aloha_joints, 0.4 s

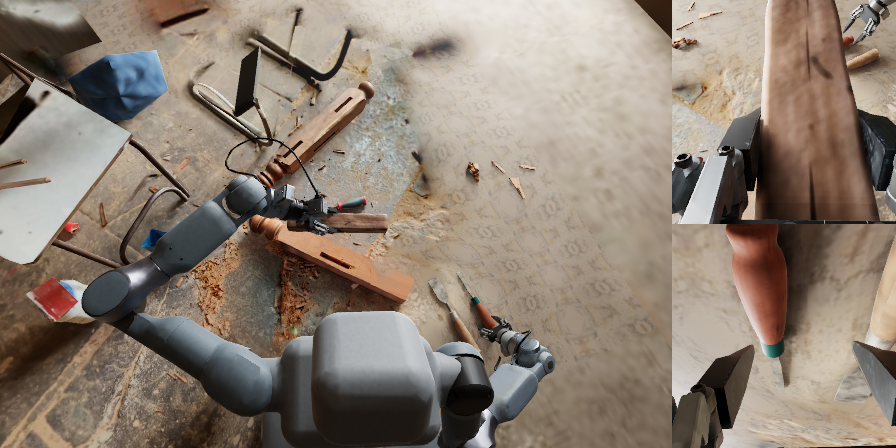R joints -93 79 83 86 151 0 67, 157 -536 83, 48 10 -87, -40 91 -11, 66. L joints -30 -29 63 -107 -61 24 52, 410 18 538, -3 -79 -61, -100 5 0, 49. Camera 51 40 1506, 35 -1 -94, -3 -100 0
[-0.530, -0.506, 1.102, -1.866, -1.071, 0.415, 0.910, 0.48, -1.618, 1.376, 1.456, 1.501, 2.634, -0.002, 1.164, 0.65]

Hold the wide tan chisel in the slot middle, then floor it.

[-0.530, -0.506, 1.102, -1.866, -1.071, 0.415, 0.910, 0.07, -1.941, 1.600, 1.356, 1.685, 2.703, -0.231, 0.793, 0.66]
